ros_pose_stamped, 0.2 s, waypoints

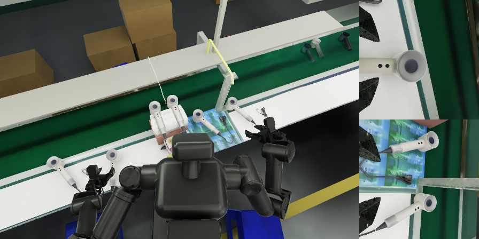R 364 -408 263, 65 30 -69, 42 -91 0, 63. L 157 521 123, 71 5 -71, 6 -100 -1, 63. Camera -155 32 1355, 48 1 -88, -1 -100 -1
right_pose: {position: {x: 0.3636, y: -0.4078, z: 0.2629}, orientation: {x: -0.898, y: -0.201, z: -0.382, w: 0.084}}
right_gripper: {position: 0.0629}
left_pose: {position: {x: 0.1573, y: 0.5212, z: 0.1235}, orientation: {x: -0.924, y: -0.025, z: -0.382, w: 0.014}}
left_gripper: {position: 0.0632}

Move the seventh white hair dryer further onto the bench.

right_pose: {position: {x: 0.3638, y: -0.4079, z: 0.2628}, orientation: {x: -0.898, y: -0.200, z: -0.382, w: 0.084}}
right_gripper: {position: 0.0641}
left_pose: {position: {x: 0.1581, y: 0.5123, z: 0.1234}, orientation: {x: -0.923, y: -0.015, z: -0.384, w: 0.009}}
left_gripper: {position: 0.0645}
